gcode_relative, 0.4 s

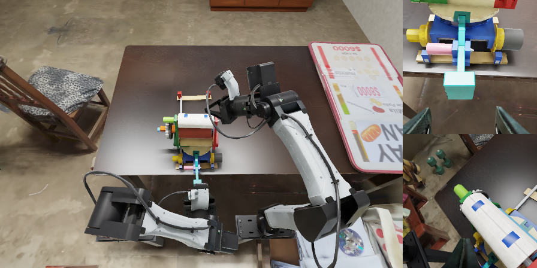R 293 -40 329, 29 80 -53, 73 -54 -41, 0. L 102 -9 99, 87 2 -50, 5 -100 4, 52. Camera -98 -2 843, 51 -2 -86, -2 -100 2

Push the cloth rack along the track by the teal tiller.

T1 G91 G1 X-33.1 Y74.9 Z-8.1 A-17.1 B-3.7 C3.7 S0.0
T2 G91 G1 X0.0 Y-0.5 Z-0.5 A0.0 B0.1 C0.0 S52.2
